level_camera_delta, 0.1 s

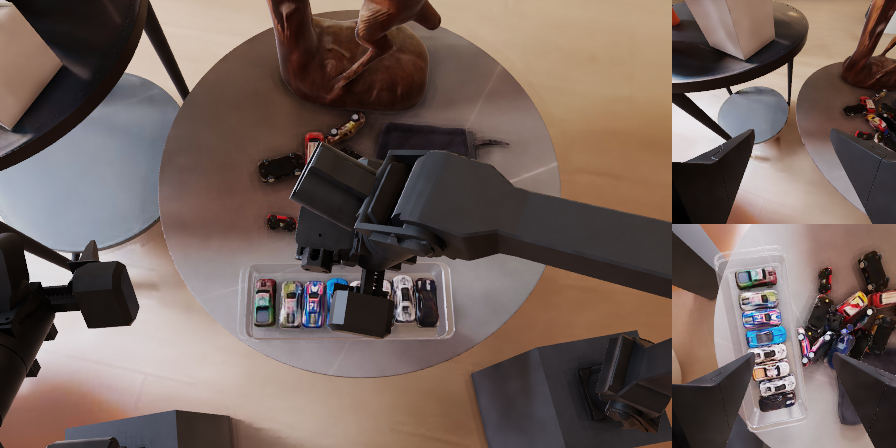R 20 627 188, -25 96 11, 15 -7 99, 71. L -282 530 163, -6 58 81, 100 0 8, 70. Camera 748, 0 94 35, 100 0 0

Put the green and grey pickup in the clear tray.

R565479518508515516501 L500500500500500500501
